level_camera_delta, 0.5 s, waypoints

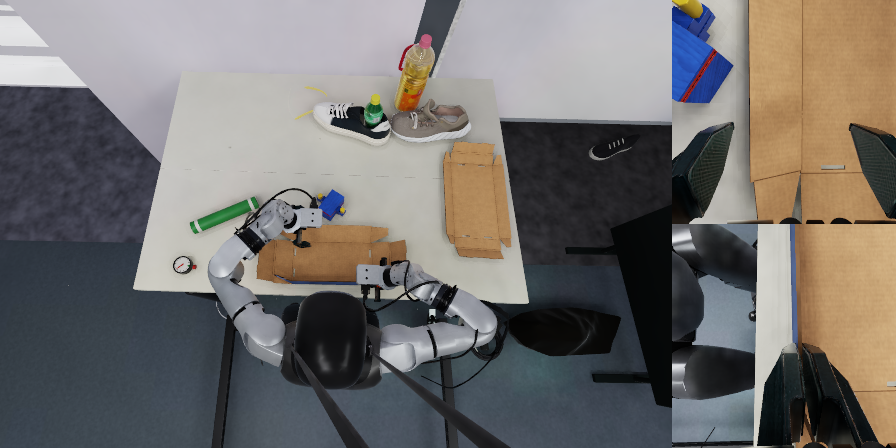R 92 948 153, -59 81 1, 2 0 100, 2. L -62 936 298, 47 88 -2, -3 -1 -100, 80. Camera 1000, 2 95 33, 100 -2 0

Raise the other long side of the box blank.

R500500500500500500498 L501545499501500499501
